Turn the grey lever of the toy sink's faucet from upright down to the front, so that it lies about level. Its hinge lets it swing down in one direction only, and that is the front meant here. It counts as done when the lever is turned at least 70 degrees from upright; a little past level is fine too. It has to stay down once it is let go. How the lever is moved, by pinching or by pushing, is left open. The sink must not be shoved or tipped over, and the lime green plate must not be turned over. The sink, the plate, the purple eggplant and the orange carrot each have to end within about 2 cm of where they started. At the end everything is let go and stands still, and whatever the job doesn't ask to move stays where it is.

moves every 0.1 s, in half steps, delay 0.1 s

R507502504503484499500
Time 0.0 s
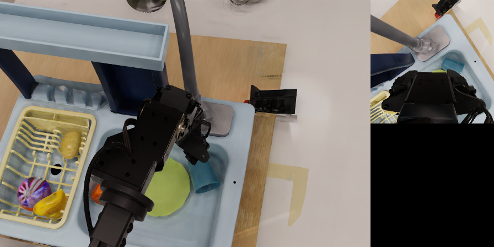C571 R498646295508597523430489571042

R511498510504466495500
R517498512506464496500
R516500514506464496500
R514502513506464496500
R514500515506462496500
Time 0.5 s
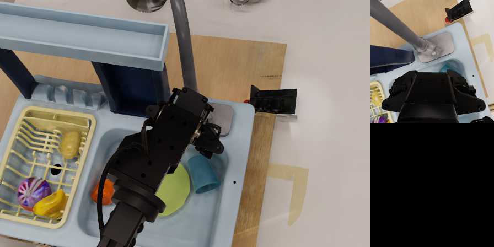C571 R500647296503597526413490548042

R514500515506462496500
R514498515506464496500
R513498513506464496500
R510498514506464494500
R509498511504464495500
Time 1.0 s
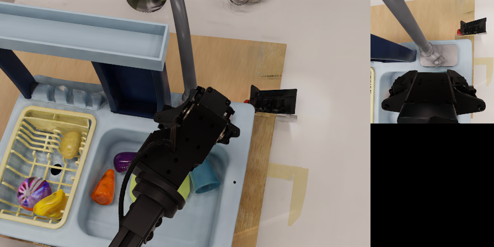C571 R502648298496595530402491516042

R506498513504462495500
R506500513506462496500
R505500510503462497500
R503500510503464497500
R501500511503462497500
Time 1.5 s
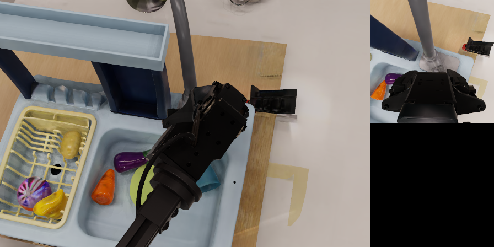C571 R503648301490594533401495484042

R499500510503462497500
R499500510504462495500
R499500510504462495500
R497498509505460498500
R500498506503476499500
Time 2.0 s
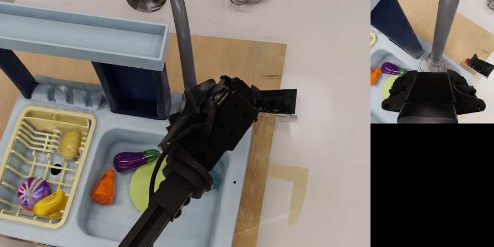C571 R503649302483593531412500452042

R499498504500492500500
R499496504
R499496502
R499496504
R499496504
hold
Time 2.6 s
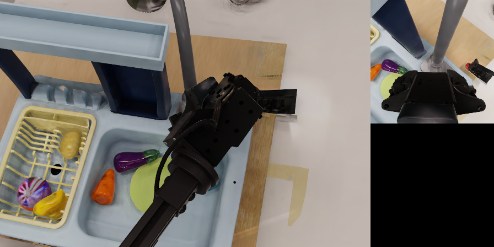C571 R503649302481593531415500448042

hold
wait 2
R488498492
R479500482
R471500480
R469500479
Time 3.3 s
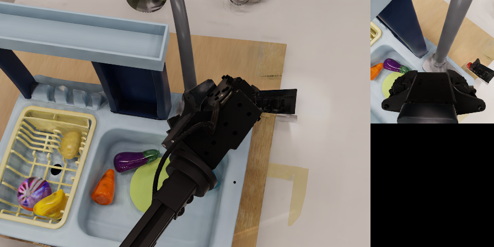C571 R502649301480593530415499447042

R470508481
R470512483
R478510490
R485510495
R489514496
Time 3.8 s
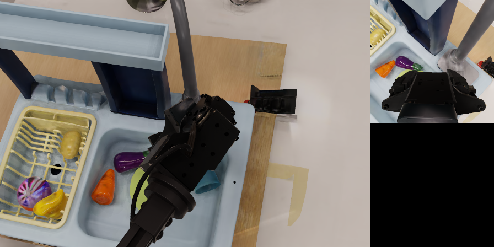C571 R496650297479593529415498447042

R487514495
R491510497
R492510499
R494514500
R492516499
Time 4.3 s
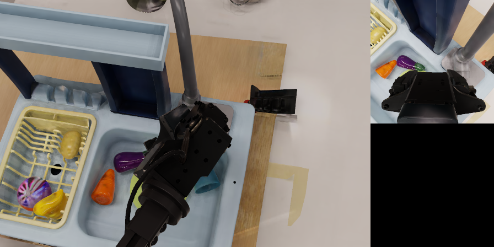C571 R495653296480594529415498447042

R494510500
R496504501
R495502502
R495502502
R497500503
R495500502
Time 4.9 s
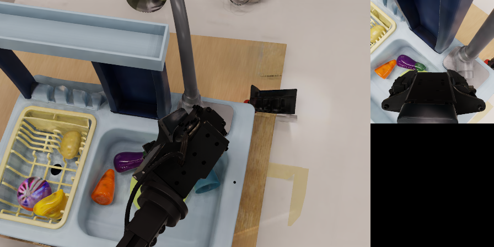C571 R495655295480594529415498448042

hold
hold
hold
hold
R504478493
R508458488
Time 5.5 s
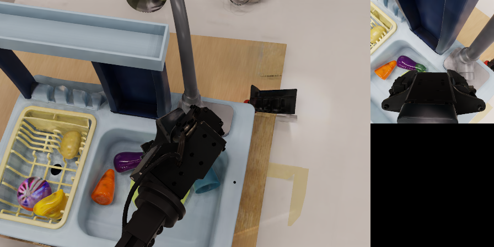C571 R494655295480594529415499447042

R513442481
R519430477
R518454483
R513484492501506498500
R506498494
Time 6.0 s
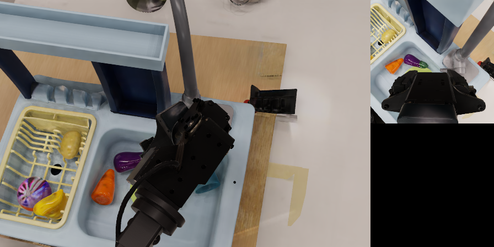C571 R495644293479593531417500445042

R506498494
R508498494
R506498494
R504498495
hold
hold
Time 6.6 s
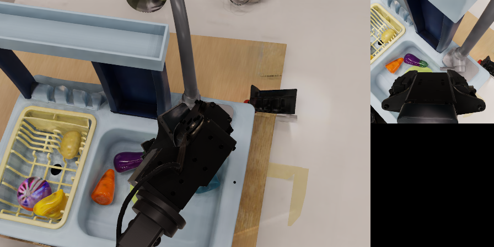C571 R495644293480593530416499446042

hold
hold
hold
hold
hold
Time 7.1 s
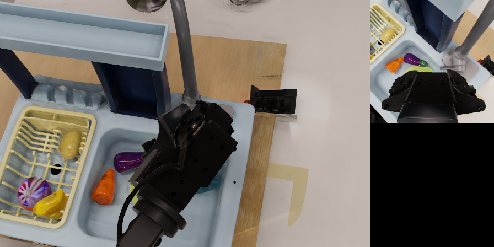C571 R495644292479593530416499446042

hold
hold
hold
hold
hold
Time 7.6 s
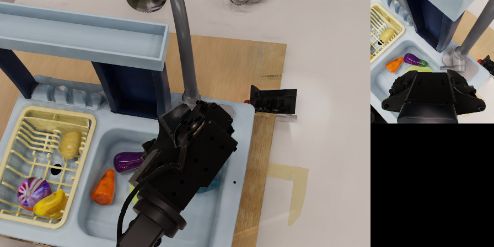C571 R495643292480593530416499446042

hold
hold
hold
hold
hold
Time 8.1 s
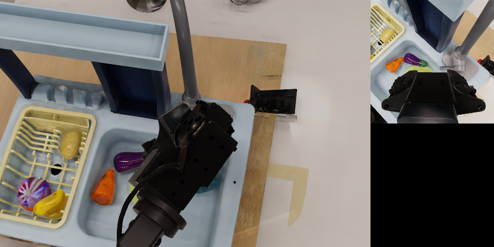C571 R495643292480593530416499446042

done
